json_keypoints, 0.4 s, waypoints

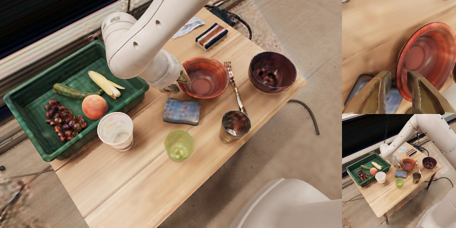R 552 -13 62, -19 -46 -87, -33 -80 50, 43. Camera 297 271 618, 33 -31 -89, -69 -72 -1
{"arm": {"points": [574.7, 42.5, 165.7, 561.9, 12.6, 45.9, 541.2, -38.2, 77.5]}}

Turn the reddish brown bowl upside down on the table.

{"arm": {"points": [572.6, 35.2, 155.0, 559.6, 4.8, 35.5, 539.2, -45.1, 66.6]}}
